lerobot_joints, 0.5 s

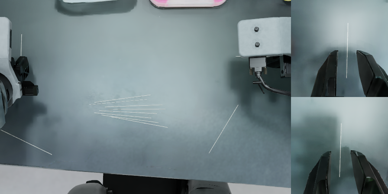R joints -52 -50 39 18 -10 12 77, 287 -185 34, -2 25 -97, 100 4 -1, 24. L joints -18 41 3 -18 -89 71 55, 259 200 34, 49 1 -87, 2 -100 0, 24. Camera 150 6 717, 9 -1 -100, 3 -100 1
{"right_j1.pos": -51.6, "right_j2.pos": -50.3, "right_j3.pos": 39.3, "right_j4.pos": 18.4, "right_j5.pos": -9.5, "right_j6.pos": 12.4, "right_j7.pos": 76.9, "right_grip.pos": 29, "left_j1.pos": -17.8, "left_j2.pos": 41.1, "left_j3.pos": 3.0, "left_j4.pos": -18.3, "left_j5.pos": -88.6, "left_j6.pos": 70.8, "left_j7.pos": 54.7, "left_grip.pos": 29}

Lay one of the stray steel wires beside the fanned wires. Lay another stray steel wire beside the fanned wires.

{"right_j1.pos": -51.6, "right_j2.pos": -46.4, "right_j3.pos": 41.2, "right_j4.pos": 28.2, "right_j5.pos": -11.3, "right_j6.pos": 5.8, "right_j7.pos": 72.8, "right_grip.pos": 17, "left_j1.pos": -17.8, "left_j2.pos": 39.8, "left_j3.pos": -2.3, "left_j4.pos": -14.1, "left_j5.pos": -77.0, "left_j6.pos": 66.3, "left_j7.pos": 44.8, "left_grip.pos": 18}
